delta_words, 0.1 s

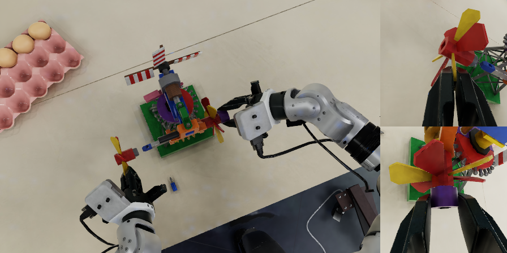R 67 719 231, -79 61 4, -33 -49 80, 24. L -112 719 122, -23 49 84, 73 -48 48, 2. Camera 829, 0 96 28, 100 0 0

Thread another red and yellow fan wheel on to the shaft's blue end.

R right 0 close 24 L right 4 up 6 away 2 tipaway 2 cw 1 close 2
